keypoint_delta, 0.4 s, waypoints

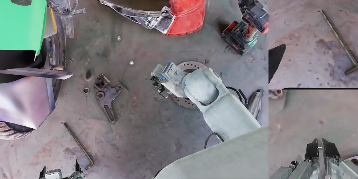R 75 1158 291, -38 89 25, 54 0 84, 7. L -236 1100 12, -14 71 69, 98 0 20, 100. Camera 1201, 0 97 23, 100 0 0

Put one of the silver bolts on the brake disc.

R497486501499497508492497496 L500500500504500501496500499
